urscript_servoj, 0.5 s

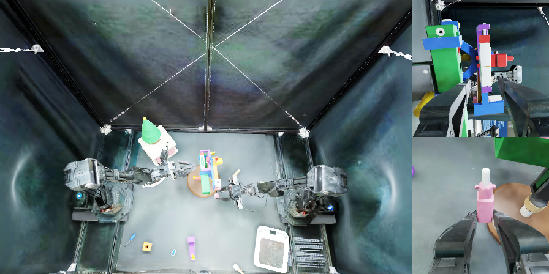R joints -11 -1 58 -27 -33 6, 23 -63 108, -8 88 -46, 98 16 14, 17. L joints 19 0 59 1 -62 -93, 131 56 222, 31 -95 5, 3 6 100, 32. Camera -217 19 1256, 44 -1 -90, 1 -100 2
servoj([-0.1970, -0.0172, 1.0186, -0.4729, -0.5749, 0.1132]) # right
rq_move(186) # right
servoj([0.3368, 0.0021, 1.0241, 0.0202, -1.0799, -1.6208]) # left
rq_move(126) # left

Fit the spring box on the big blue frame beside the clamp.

servoj([-0.3284, -0.0255, 1.0331, -0.5805, -0.8507, 0.3509]) # right
rq_move(255) # right
rq_move(124) # left
